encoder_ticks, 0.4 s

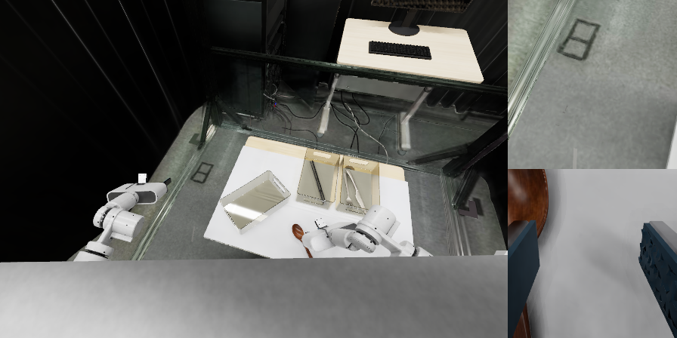R joints -84 70 44 -102 6 71 30, 327 -210 59, 38 12 -92, 31 -95 0, 41. L joints -82 -91 104 -98 18 44 -21, 524 411 132, 75 0 -67, 1 -100 1, 94. Torso joints 283. Base. Camera 60 -1 887, 56 2 -83, -1 -100 -3
1091,2850,2553,890,2116,2861,2394,41,1121,1012,3234,928,2254,2549,1805,94,283,0,0,2048

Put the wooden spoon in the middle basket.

1016,2859,2504,866,2040,2847,2416,41,1121,1012,3234,928,2254,2549,1805,94,283,0,0,2048
